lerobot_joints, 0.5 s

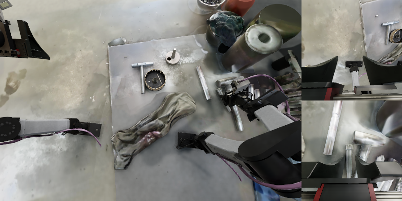R joints -46 89 39 -17 -45 -69, 274 -471 39, 70 30 -65, 49 -86 13, 36. L joints 11 88 116 -92 6 9, 273 373 319, 46 -1 -89, 1 -100 2, 87. Camera 72 -93 654, 20 6 -98, 10 -99 -4
{"right_j1.pos": -45.8, "right_j2.pos": 89.3, "right_j3.pos": 39.2, "right_j4.pos": -17.1, "right_j5.pos": -45.2, "right_j6.pos": -69.1, "right_grip.pos": 41, "left_j1.pos": 11.2, "left_j2.pos": 87.7, "left_j3.pos": 116.4, "left_j4.pos": -91.6, "left_j5.pos": 5.6, "left_j6.pos": 9.1, "left_grip.pos": 100}

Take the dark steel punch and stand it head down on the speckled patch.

{"right_j1.pos": -45.8, "right_j2.pos": 92.1, "right_j3.pos": 37.9, "right_j4.pos": -14.7, "right_j5.pos": -45.3, "right_j6.pos": -69.0, "right_grip.pos": 42, "left_j1.pos": 11.2, "left_j2.pos": 87.7, "left_j3.pos": 116.4, "left_j4.pos": -91.6, "left_j5.pos": 5.6, "left_j6.pos": 9.1, "left_grip.pos": 100}
